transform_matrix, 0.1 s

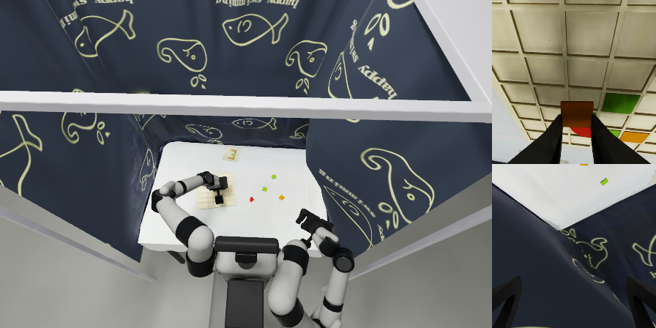R 195 -261 319, 75 -2 -66, 33 88 35, 89. L 471 161 29, 31 -7 -95, -11 99 -11, 24. Camera -189 -9 1337, 53 2 -85, 3 -100 -1
right matrix: -0.570 0.327 0.753 0.195 0.476 0.879 -0.021 -0.261 -0.670 0.346 -0.657 0.319; gripper: 0.089
left matrix: -0.946 -0.114 0.305 0.471 -0.141 0.987 -0.071 0.161 -0.293 -0.110 -0.950 0.029; gripper: 0.024

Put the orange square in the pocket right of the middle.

left matrix: -0.945 -0.113 0.306 0.471 -0.141 0.987 -0.072 0.161 -0.294 -0.111 -0.949 0.029; gripper: 0.018
